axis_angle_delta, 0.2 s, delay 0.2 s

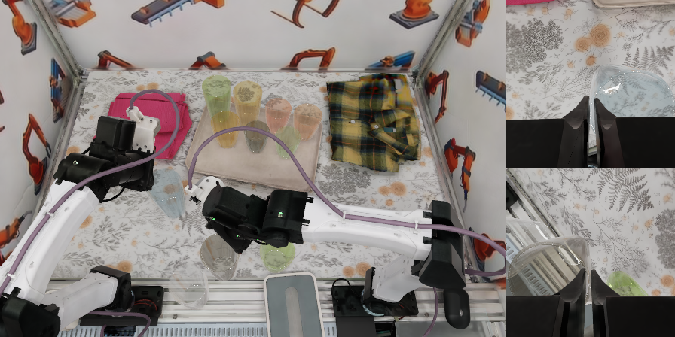R 107 42 179, 30 49 -82, 82 -58 -5, 4. L 247 231 183, 55 -19 -81, -27 -96 4, 4. Camera -166 -4 960, 49 -1 -87, 0 -100 1

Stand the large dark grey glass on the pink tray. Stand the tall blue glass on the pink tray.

right position: -0.1 -0.1 0.5; rotation: 0.98 -0.06 0.19 0.7; gripper: 0.0
left position: -0.1 0.0 -0.1; rotation: 0.28 0.96 -0.04 0.3; gripper: 0.0
